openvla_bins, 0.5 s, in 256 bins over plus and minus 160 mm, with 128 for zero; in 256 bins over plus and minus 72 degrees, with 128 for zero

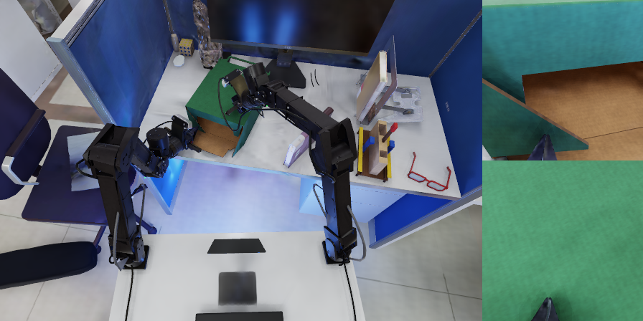R -21 -202 954, -48 -6 87, 72 -59 36, 0. L -169 -117 1006, 56 -58 59, 82 50 -28, 0. Camera 858, 1 -50 -86

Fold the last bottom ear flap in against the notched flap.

128 128 128 128 128 128 0 166 192 89 123 121 118 0
